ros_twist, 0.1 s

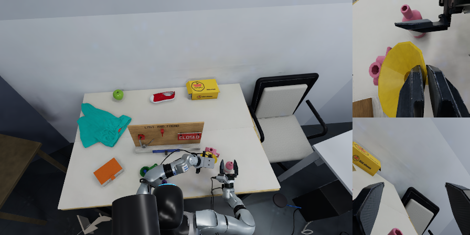R 284 -316 157, 93 -9 36, -32 -70 64, 68. L 278 -210 157, 10 -69 -71, -92 20 -32, 7. Camera -82 -23 1177, 55 -2 -84, -5 -100 -1

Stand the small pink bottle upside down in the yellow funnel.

right_twist: {linear: {x: -0.029, y: 0.000, z: -0.086}, angular: {x: 0.61, y: 0.14, z: -0.29}}
right_gripper: {position: 0.069}
left_twist: {linear: {x: 0.093, y: -0.039, z: 0.064}, angular: {x: -0.31, y: -0.64, z: 0.00}}
left_gripper: {position: 0.000}
